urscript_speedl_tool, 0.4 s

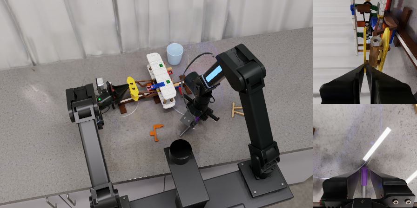R 174 1126 627, 0 100 0, 74 0 -68, 24. L -122 1040 722, 76 3 64, -2 100 -1, 3. Camera 1146, 0 85 52, 100 0 0

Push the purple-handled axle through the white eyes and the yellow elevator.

speedl(in_tool([0.000, 0.000, 0.002, 0.00, 0.01, 0.00]), a=5) # right
rq_move(196) # right
speedl(in_tool([0.000, 0.000, 0.000, 0.00, 0.00, 0.00]), a=5) # left
rq_move(255) # left
